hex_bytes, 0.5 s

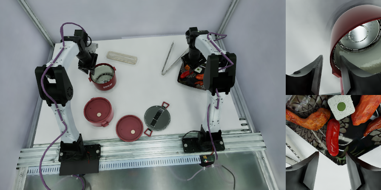R 255 811 599, 22 97 12, 50 -1 -87, 54. L -313 793 565, 5 98 22, 98 -1 -19, 34. Camera 888, -2 89 46, 100 2 0

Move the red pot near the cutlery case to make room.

8008008008008008006507F67F982F7FD7FA7FEAB5
